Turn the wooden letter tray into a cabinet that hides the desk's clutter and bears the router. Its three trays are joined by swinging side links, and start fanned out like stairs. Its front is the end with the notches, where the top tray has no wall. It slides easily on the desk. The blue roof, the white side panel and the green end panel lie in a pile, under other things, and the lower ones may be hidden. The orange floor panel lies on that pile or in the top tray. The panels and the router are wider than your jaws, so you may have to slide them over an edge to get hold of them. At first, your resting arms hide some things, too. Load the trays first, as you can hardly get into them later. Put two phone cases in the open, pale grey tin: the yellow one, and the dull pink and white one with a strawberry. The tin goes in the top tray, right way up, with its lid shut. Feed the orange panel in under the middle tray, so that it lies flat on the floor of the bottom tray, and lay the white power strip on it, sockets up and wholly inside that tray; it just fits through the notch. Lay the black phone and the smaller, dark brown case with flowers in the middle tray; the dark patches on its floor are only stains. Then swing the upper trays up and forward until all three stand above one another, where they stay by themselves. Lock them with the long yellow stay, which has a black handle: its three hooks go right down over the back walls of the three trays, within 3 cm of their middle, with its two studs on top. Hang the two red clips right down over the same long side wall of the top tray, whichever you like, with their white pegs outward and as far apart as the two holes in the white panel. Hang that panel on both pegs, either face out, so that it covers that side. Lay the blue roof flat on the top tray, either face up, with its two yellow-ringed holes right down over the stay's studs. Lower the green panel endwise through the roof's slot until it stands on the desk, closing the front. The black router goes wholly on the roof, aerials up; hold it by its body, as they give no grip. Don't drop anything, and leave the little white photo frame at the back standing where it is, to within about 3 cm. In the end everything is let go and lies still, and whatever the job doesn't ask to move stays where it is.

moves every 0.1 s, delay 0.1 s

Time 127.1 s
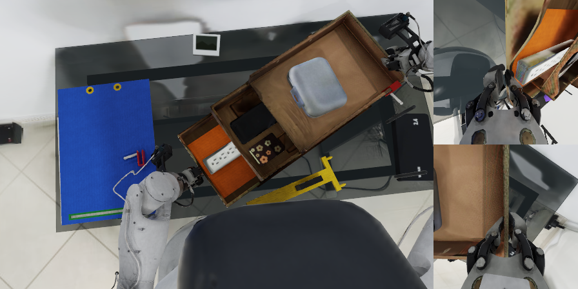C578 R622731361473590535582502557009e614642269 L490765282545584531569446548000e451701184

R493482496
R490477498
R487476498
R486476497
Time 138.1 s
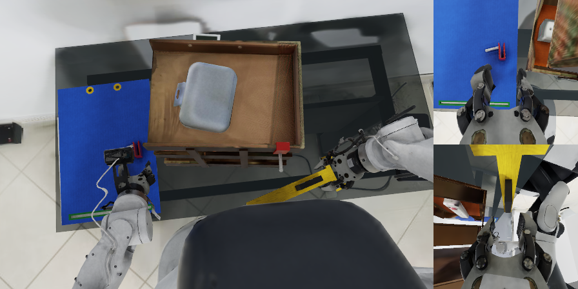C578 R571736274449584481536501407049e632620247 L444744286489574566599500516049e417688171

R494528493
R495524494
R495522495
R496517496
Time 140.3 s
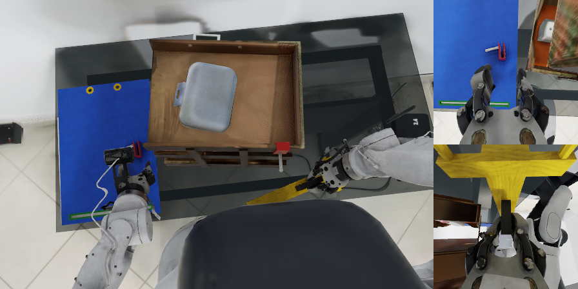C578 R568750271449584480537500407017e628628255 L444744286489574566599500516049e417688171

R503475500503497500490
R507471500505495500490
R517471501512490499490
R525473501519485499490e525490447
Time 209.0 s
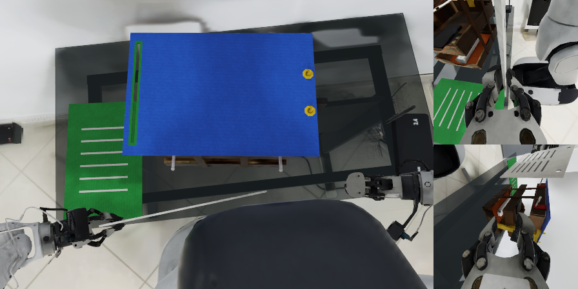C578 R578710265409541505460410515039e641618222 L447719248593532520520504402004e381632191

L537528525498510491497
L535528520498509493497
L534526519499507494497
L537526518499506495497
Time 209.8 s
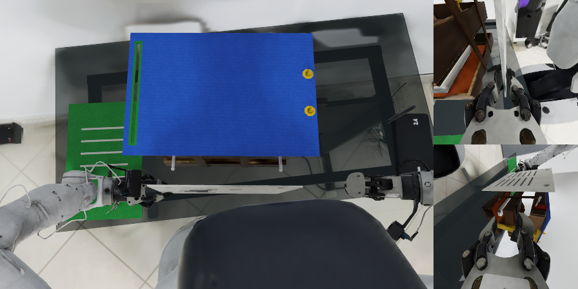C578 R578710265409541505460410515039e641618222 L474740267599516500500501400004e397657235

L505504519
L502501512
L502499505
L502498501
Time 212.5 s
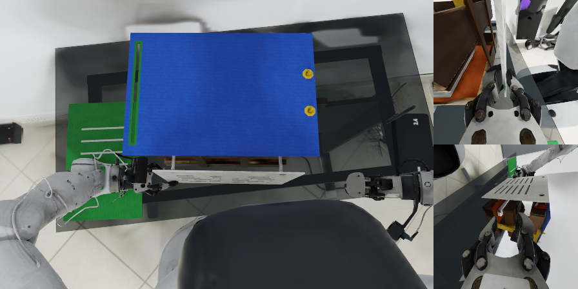C578 R578710265409541505460410515039e641618222 L476742273599514500500501400004e403663239

L500501505e501506497
L500501505e501507496
L499502505
L498503506
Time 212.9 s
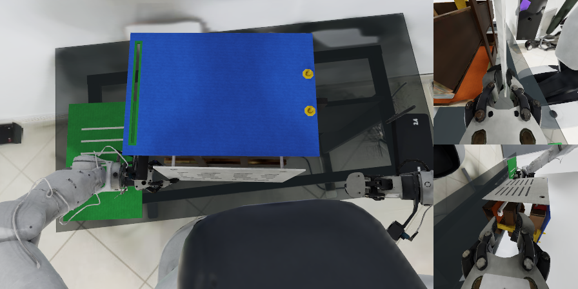C578 R578710265409541505460410515039e641618222 L477742275599513500499501400004e404664239

L499503506
L500502506
L499503507
L499503507
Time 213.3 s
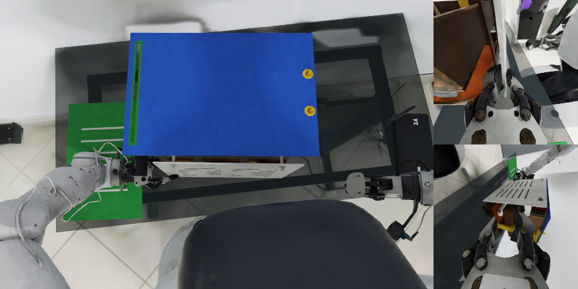C578 R578710265409541505460410515039e641618222 L476742278599514500500501400004e405665240

L500504507
L500503504
L500502501e501505497
Le499504496
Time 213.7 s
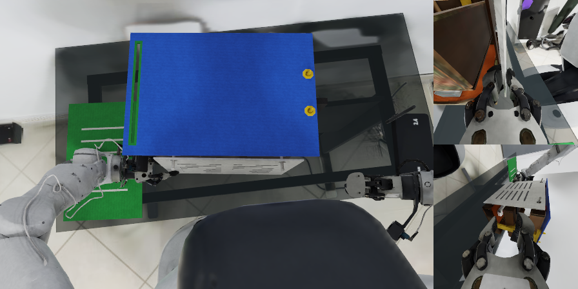C578 R578710265409541505460410515039e641618222 L477743280599514500499501400004e407666240

L498501500
L498502499
L498502499
L499502499
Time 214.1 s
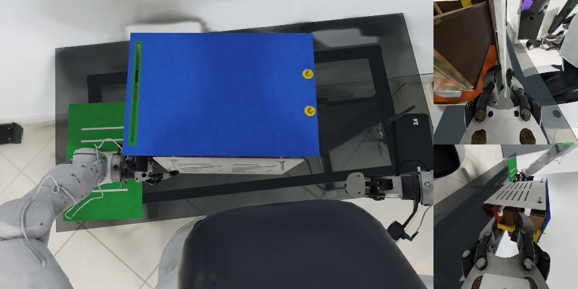C578 R578710265409541505460410515039e641618222 L477743280599514500500501400004e407667240

L499502499
L499502499
L499502499
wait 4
L500501500500500499514
L500503500500500499513
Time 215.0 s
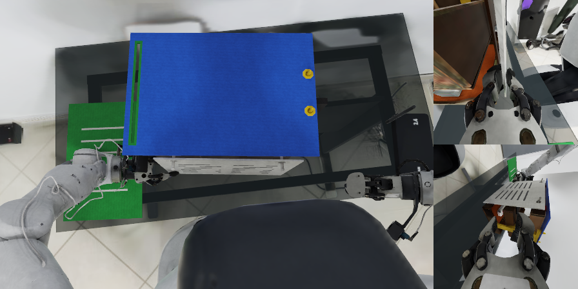C578 R578710265409541505460410515039e641618222 L476743280599514500500501400005e407667240

L501502500500500500510
L500503500
L499504500
L499503500
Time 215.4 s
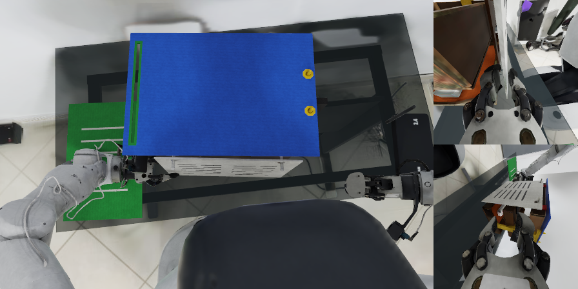C578 R578710265409541505460410515039e641618222 L477743280599512500500500400014e407668240

L499503500
L499503500
L499503500
L499503500
L499503500
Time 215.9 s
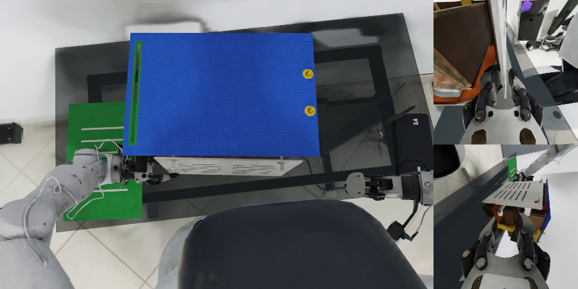C578 R578710265409541505460410515039e641618222 L477743280599512500500500400014e407668240

L499503500
L499503500
L499503500
L499503500
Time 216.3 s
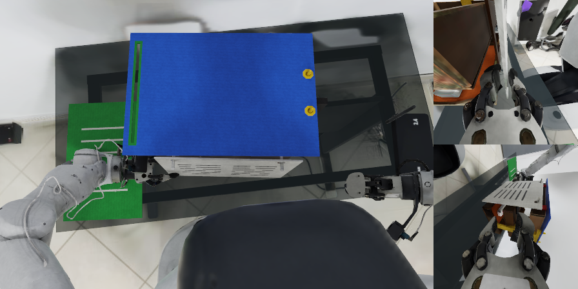C578 R578710265409541505460410515039e641618222 L477743280599512500500500400014e407668240

L499503500
L499503500
L499503500
L499503500
L499503500
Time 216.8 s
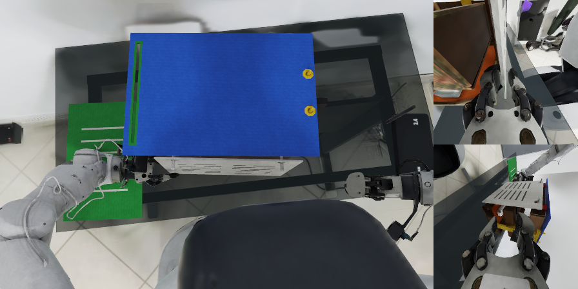C578 R578710265409541505460410515039e641618222 L477743280599512500500500400014e407668240

L499503500
L499503500
L499503500
L499503500
L499503500
L499503500
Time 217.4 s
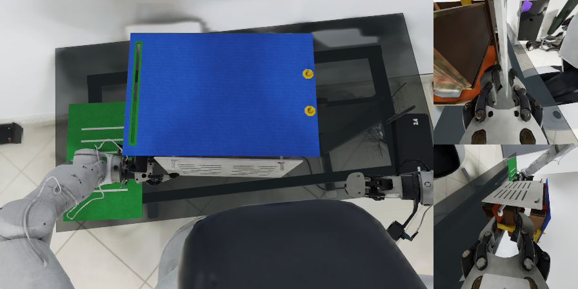C578 R578710265409541505460410515039e641618222 L477743280599512500500500400014e407668240

L499503500
L499503500
L499503500
L499503500
L499503500
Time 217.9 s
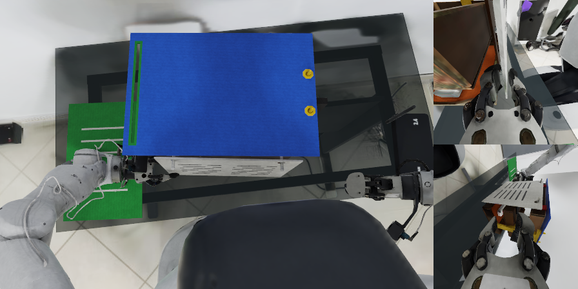C578 R578710265409541505460410515039e641618222 L477743280599512500500500400014e407668240

L499503500
L499503500
L499503500
L499503500
L499503500
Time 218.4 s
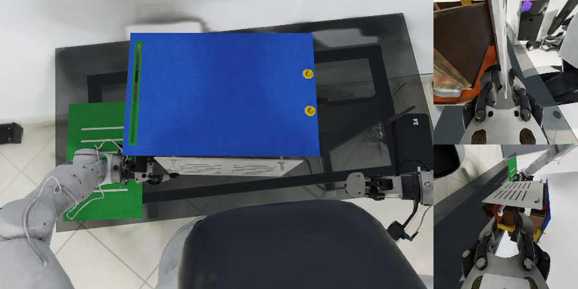C578 R578710265409541505460410515039e641618222 L477743280599512500500500400014e407668240

L499503500
L499503500
L499503500
L499503500
L499503500
L499503500
L499503500
L499503500
L499503500
L499503500
L499503500
L499503500
L499503500
L499503500
L499503500
L499503500
L499503500
L499503500
L499503500
L499503500
L499503500
L499503500
L499503500
L499503500
L499503500
L499503500
L499503500
L499503500
L499503500
L499503500
L499503500
L499502499
L499500499
L499498498
L499497498
L491496499
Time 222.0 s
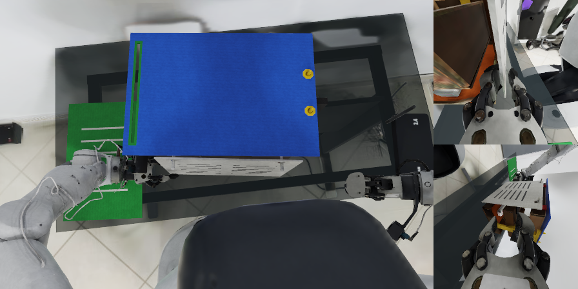C578 R578710265409541505460410515039e641618222 L476743280599513500500500400015e406667239

L482497501
L475499501
L474500502e497504494
L469501500e498506493
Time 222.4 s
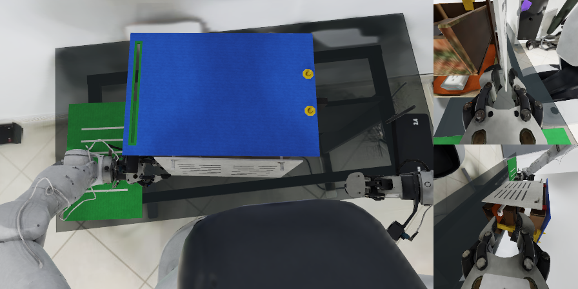C578 R578710265409541505460410515039e641618222 L470741279599513499499501400015e405666238

L464500501
L465498504495493502500
L469495509491487502500
L478490512485481504500
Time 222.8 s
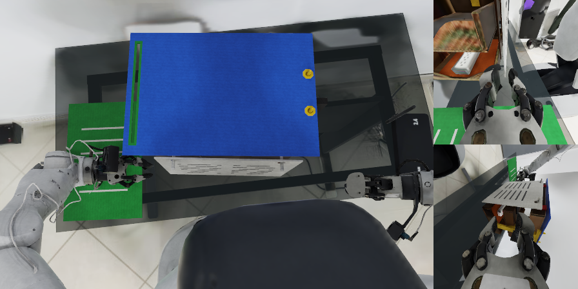C578 R578710265409541505460410515039e641618222 L456741281599515505506496400015e401666234

L485487514481477505500
L486481513480476504500
L484482513480475505500
L479484511481475505500
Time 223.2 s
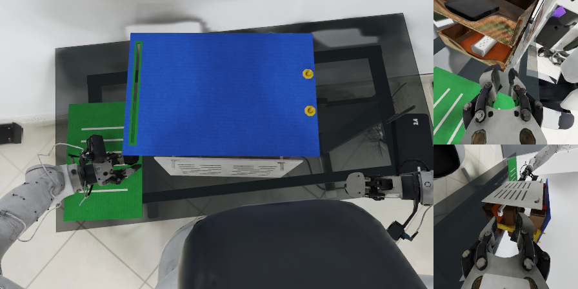C578 R578710265409541505460410515039e641618222 L448738288590528533540471413015e389655222

L475485510482475505500
L468490509482474506500
L464493509483474505500
L459500511486472504500
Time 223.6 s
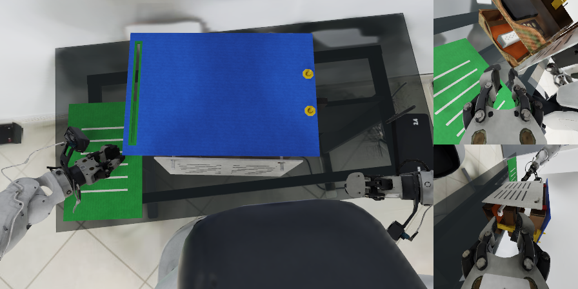C578 R578710265409541505460410515039e641618222 L434735294570546554571456446015e382643210

L456506513488471505500
L459515518489470505500
L464518525491470504500
L475523535492470504500
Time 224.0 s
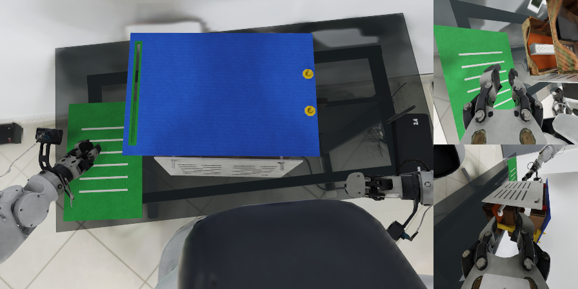C578 R578710265409541505460410515039e641618222 L414739301538561570589455490015e381639205

L483526542492470505500
L491524549491471508500e515531538
L494521553488473509500e523535545
L496512552485477511500
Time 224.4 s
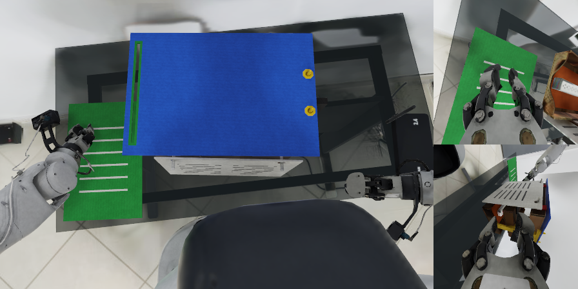C578 R578710265409541505460410515039e641618222 L404750318499573568587467536015e386647218

L493503550482480515500
L487489546481485518500
L484482539481490520500
L484494525488494515500
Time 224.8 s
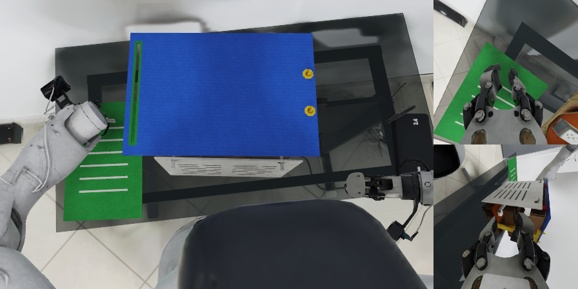C578 R578710265409541505460410515039e641618222 L398753333467585541578500563015e400654241

L491509515495497508500
L494513502497499503500
L498506499
hold
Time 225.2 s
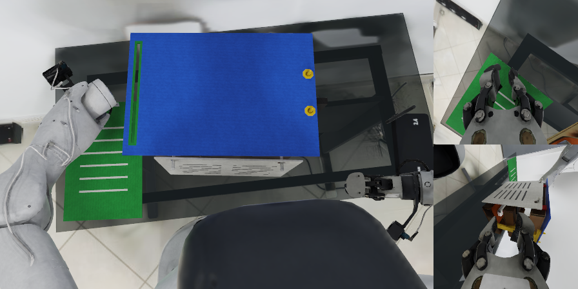C578 R578710265409541505460410515039e641618222 L395754338457584532575513565015e411655251

hold
hold
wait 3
L498505499500499500540
L497510499500499500540
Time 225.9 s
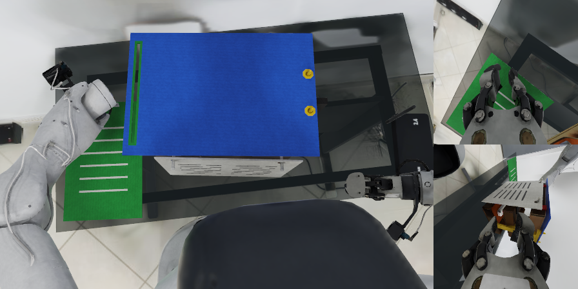C578 R578710265409541505460410515039e641618222 L394754338457584532575513565021e412655251

L498516498500499500540
L499520499500499500538
L500519499500500500526
L500516498500500500512
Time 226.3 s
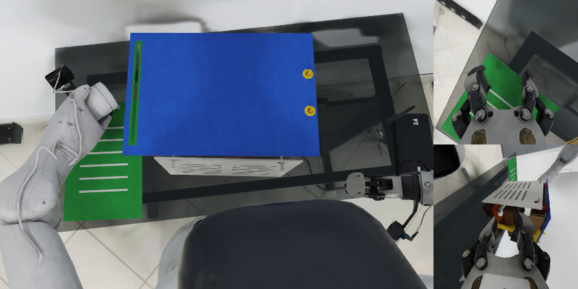C578 R578710265409541505460410515039e641618222 L394761338457584532574514566083e416659252

L499513499
L499512499
L500507499
L500503499
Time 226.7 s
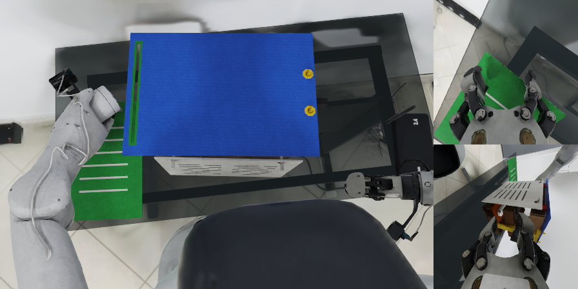C578 R578710265409541505460410515039e641618222 L394765338456584532574513566084e419662253

hold
hold
L500502499
L500503499
L500504499
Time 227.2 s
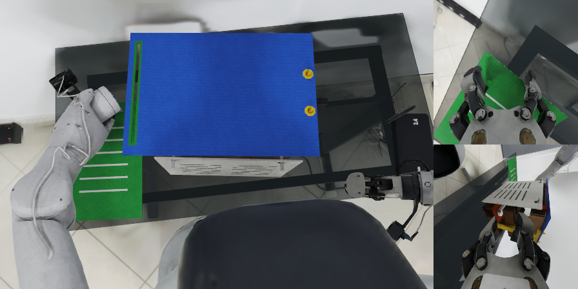C578 R578710265409541505460410515039e641618222 L394765338456584532574514566084e420663253

L500504500
L500504500
L500504499
L500500500
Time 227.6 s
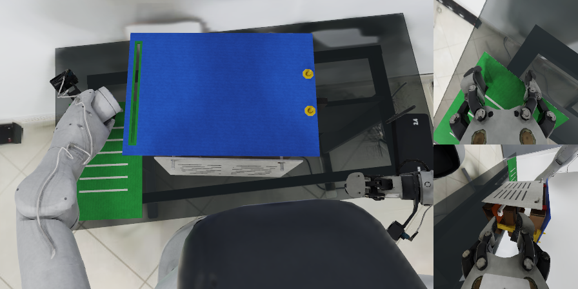C578 R578710265409541505460410515039e641618222 L393766338456584532574513566084e421663253

L500500500
hold
hold
L501500494
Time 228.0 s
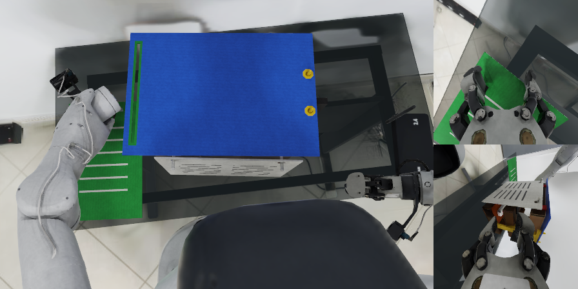C578 R578710265409541505460410515039e641618222 L393766338456584532574513566084e421663253

L501501489
L502502486
L502504485
L503505484
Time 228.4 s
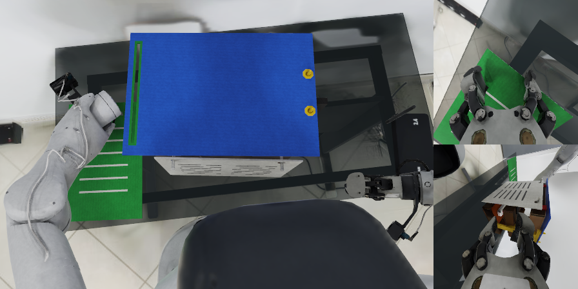C578 R578710265409541505460410515039e641618222 L393766335456584533574514566084e416662251

L503506482
L503506481
L503507480
L504507479
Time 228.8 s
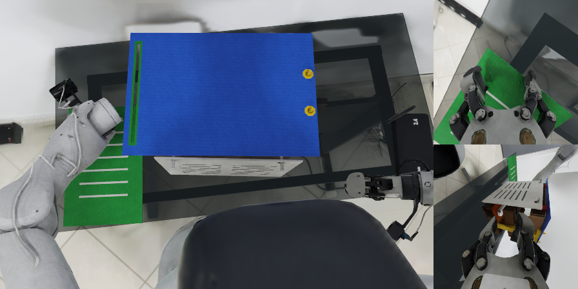C578 R578710265409541505460410515039e641618222 L394766331456583534574513566084e411662247

L504507478
L504507477
L504507477
L504507477
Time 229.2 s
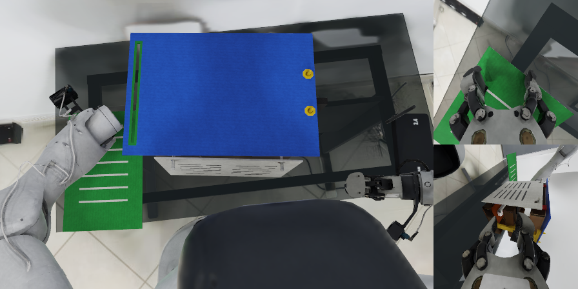C578 R578710265409541505460410515039e641618222 L395765326456583534574513566085e407661244

L504508477
L503508478e493495495
L503507479e494494497
L502505481
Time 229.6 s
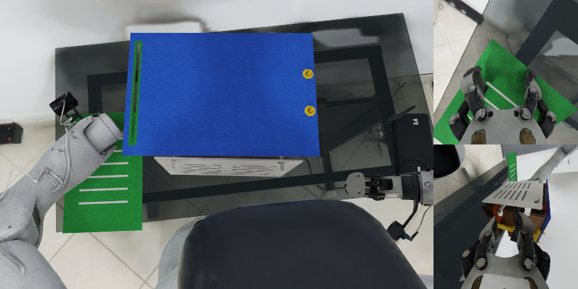C578 R578710265409541505460410515039e641618222 L395765321456583534574512566085e403660241

L502505485
L502505486
L502505486
L501506485
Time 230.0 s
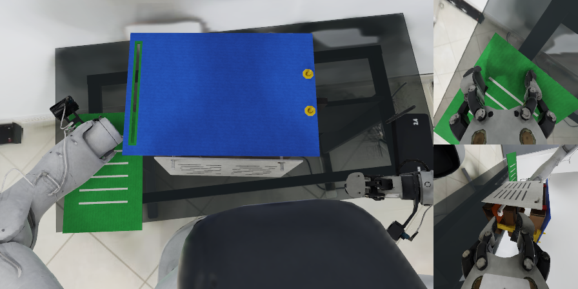C578 R578710265409541505460410515039e641618222 L396765318456583534574513566085e401658240

L501506486e498494501
L501506488e499494503
L500504491
L501504492
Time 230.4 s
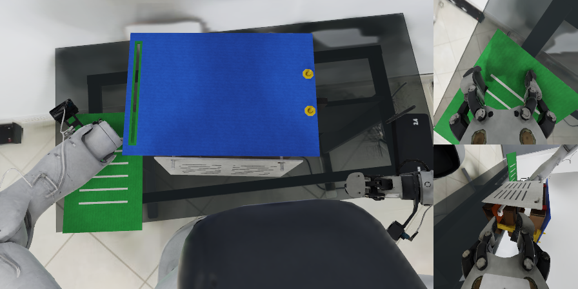C578 R578710265409541505460410515039e641618222 L396765316456583534574512566085e401657240

L501504492
L500500500500500500500
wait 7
L500494499500499500525
L501487499499498499525
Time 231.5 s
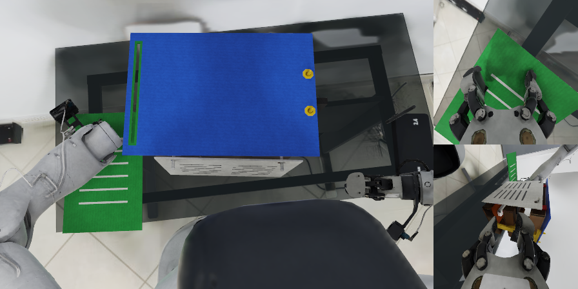C578 R578710265409541505460410515039e641618222 L396765315456583533574513566089e401657241

L504489504499487497516
L507493508498477494500
L510499510498473493500e529494531
L505498512498472495500
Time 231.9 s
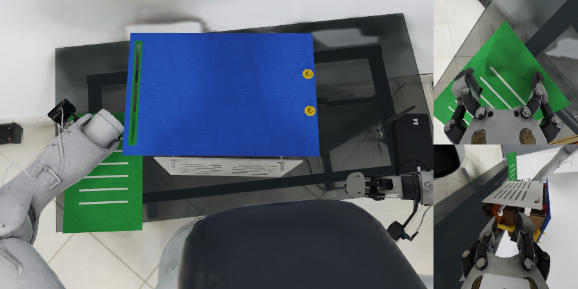C578 R578710265409541505460410515039e641618222 L399764314456588519558511581109e405656245

L502497515498473496500
L503499512497472495500
L501499511498478497500
L498499511499484499500
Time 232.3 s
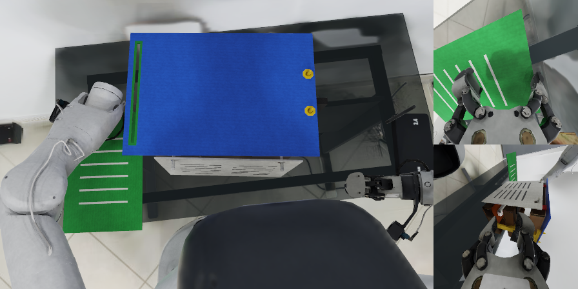C578 R578710265409541505460410515039e641618222 L402766317462593498522512597109e419655256

L497504505500491500500
L493505505501499503500
L496506500
L500503498
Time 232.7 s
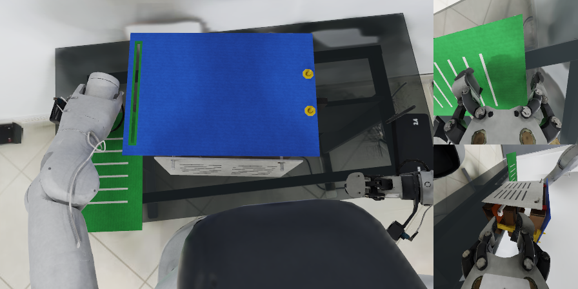C578 R578710265409541505460410515039e641618222 L402767319463593494512512599109e429657260

L500500500
Le503500501
L500501500
L499501500
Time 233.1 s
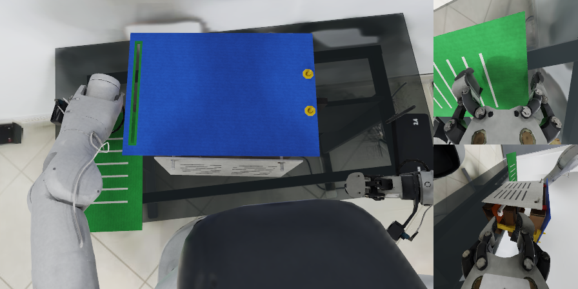C578 R578710265409541505460410515039e641618222 L402768318463593493512512599109e431658260

L499502501
L500503500
L500503499
L500500500
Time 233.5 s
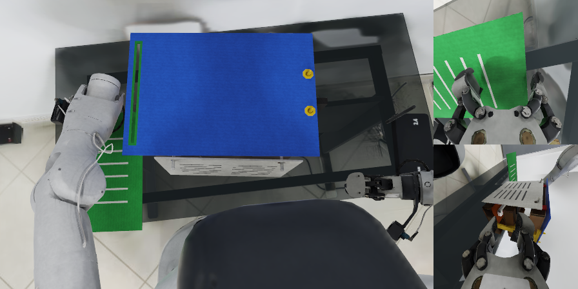C578 R578710265409541505460410515039e641618222 L402768319463593494512511599109e432659260

hold
hold
hold
L500501494
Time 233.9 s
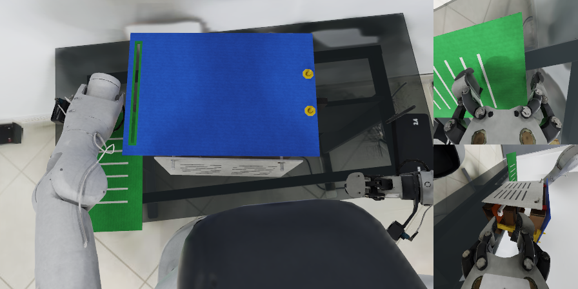C578 R578710265409541505460410515039e641618222 L402768319463593494512511599109e431659260

L500502489
L502502486
L503502485
L504503484
